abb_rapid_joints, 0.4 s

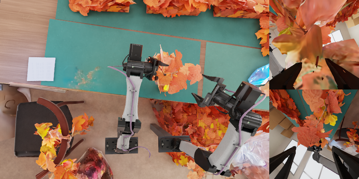R joints -16 94 119 -86 -39 95, 350 -163 387, 54 50 -67, -84 31 -45, 89. L joints -6 126 128 -77 71 -80, 433 -32 300, -1 -95 -31, 90 -15 42, 42. Camera 295 197 1098, 5 -10 -99, 0 -100 10
T_ROB_R: MoveAbsJ [-16.1,93.7,118.9,-85.7,-39.3,94.6], vmax, fine, tool0;
T_ROB_R: g_MoveTo 89.2;
T_ROB_L: MoveAbsJ [-5.8,126.1,128.0,-76.7,71.1,-80.1], vmax, fine, tool0;
T_ROB_L: g_MoveTo 42.4;

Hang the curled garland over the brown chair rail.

T_ROB_R: MoveAbsJ [-16.2,93.7,119.2,-85.7,-39.3,94.6], vmax, fine, tool0;
T_ROB_R: g_MoveTo 89.6;
T_ROB_L: MoveAbsJ [-5.5,125.0,126.8,-75.8,70.7,-80.8], vmax, fine, tool0;
T_ROB_L: g_MoveTo 37.3;
